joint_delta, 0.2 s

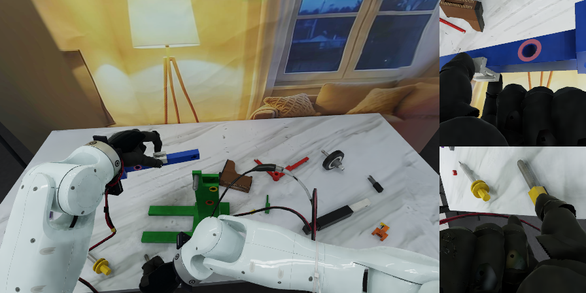R joints -52 -74 10 -85 -147 -30 -36, 290 166 54, 34 25 -91, 54 -84 -4, 28, tips 13 -125 204, 25 -150 200, -1 -111 118, 8 -116 107, 22 -114 97. L joints 84 -76 -88 -119 66 0 -50, 493 145 269, 17 -68 -72, 97 24 0, 27, tips -14 137 198, -3 162 190, -10 125 107, -2 127 93, 8 125 80. Camera 77 -4 704, 72 -1 -70, -4 -100 -2

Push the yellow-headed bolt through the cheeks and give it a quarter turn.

Rt500500500 L507507503493462463497473t500500500i500500500
